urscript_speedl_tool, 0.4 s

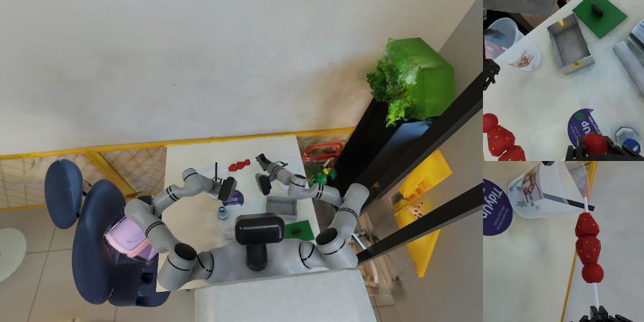R 55 1056 653, -42 55 72, -30 -83 47, 5. L -87 1087 490, 33 91 26, -34 37 -86, 31. Camera 1277, -2 85 52, 100 2 0

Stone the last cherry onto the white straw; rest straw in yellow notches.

speedl(in_tool([0.000, 0.000, 0.000, 0.00, 0.00, 0.00]), a=5) # right
rq_move(255) # right
speedl(in_tool([-0.206, -0.110, -0.042, 0.15, 0.11, -0.95]), a=5) # left
rq_move(255) # left
